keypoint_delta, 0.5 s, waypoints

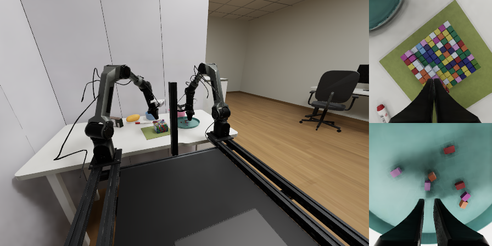R 41 408 1042, 1 100 -1, -33 1 94, 12. L -195 345 906, 26 97 -1, -13 2 -99, 0. Camera 442, 0 39 92, 100 0 0

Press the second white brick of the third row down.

R494502496503500493499501506 L519507501501499501501499501
